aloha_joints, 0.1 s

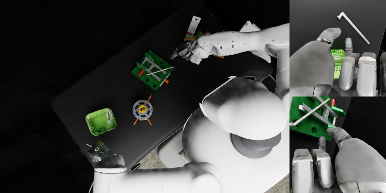R joints 87 -47 -18 90 -6 -23 -33, 492 -120 150, 11 82 -56, -31 56 77, 14, tips -40 -84 193, -38 -105 193, -22 -78 94, -2 -80 88, 17 -86 79. L joints 118 -50 -102 96 -63 -43 -23, 306 498 52, -10 18 -98, 87 49 0, 21, tips -50 81 189, -49 110 189, -27 82 91, -7 83 86, 12 89 76. Camera 222 258 1208, 16 -11 -98, -59 -81 -1
[2.067, -0.877, -1.779, 1.682, -1.105, -0.754, -0.399, 0.22, -0.050, 0.081, 0.189, -0.049, 0.110, 0.189, -0.027, 0.082, 0.091, -0.007, 0.083, 0.086, 0.012, 0.089, 0.076, 1.512, -0.814, -0.310, 1.575, -0.097, -0.409, -0.576, 0.15, -0.040, -0.084, 0.193, -0.038, -0.105, 0.193, -0.022, -0.078, 0.094, -0.002, -0.080, 0.088, 0.017, -0.086, 0.079]

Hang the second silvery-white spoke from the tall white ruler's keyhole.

[2.067, -0.877, -1.779, 1.682, -1.105, -0.754, -0.399, 0.24, -0.050, 0.081, 0.189, -0.049, 0.110, 0.189, -0.027, 0.082, 0.091, -0.007, 0.083, 0.086, 0.012, 0.089, 0.076, 1.631, -0.631, -0.519, 1.572, -0.318, -0.397, -0.562, 0.17, -0.040, -0.085, 0.193, -0.038, -0.105, 0.192, -0.022, -0.078, 0.094, -0.002, -0.080, 0.088, 0.017, -0.086, 0.079]
